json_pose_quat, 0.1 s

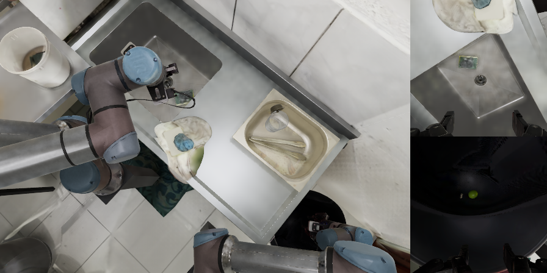R 438 -549 644, -17 24 -96, -98 -4 17, 49. L 412 320 1143, 20 30 -93, -85 53 -1, 77. Camera 264 -24 1893, 13 12 -98, 66 -75 0
{"right": {"position": [0.438, -0.549, 0.644], "rotation": [0.025, -0.707, 0.691, 0.147], "gripper": 0.049}, "left": {"position": [0.412, 0.320, 1.143], "rotation": [0.164, -0.477, 0.859, 0.082], "gripper": 0.077}}

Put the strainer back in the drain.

{"left": {"position": [0.463, 0.211, 1.129], "rotation": [0.190, -0.451, 0.858, 0.158]}}
